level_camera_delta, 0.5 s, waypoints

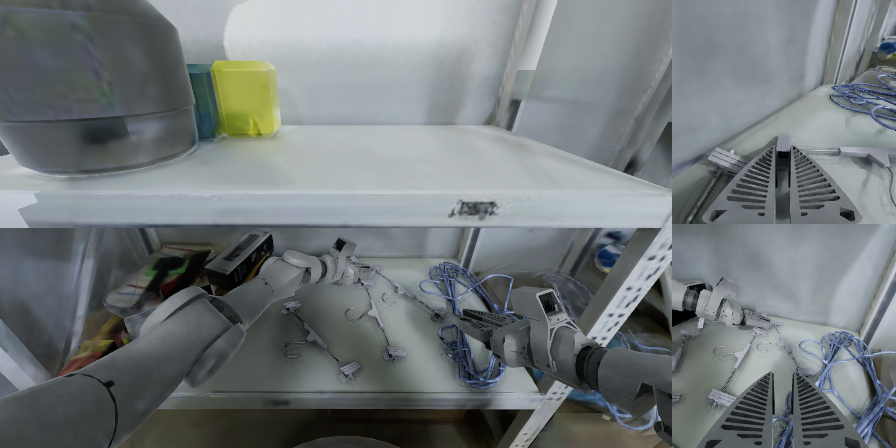R 282 480 421, -29 52 80, 94 0 34, 24. L 115 595 723, 66 48 57, 66 -1 -76, 16. Base. Camera 617, 0 50 87, 100 0 0

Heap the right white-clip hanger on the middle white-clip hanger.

R500500500500500500502 L502487500501500501484 B500500500
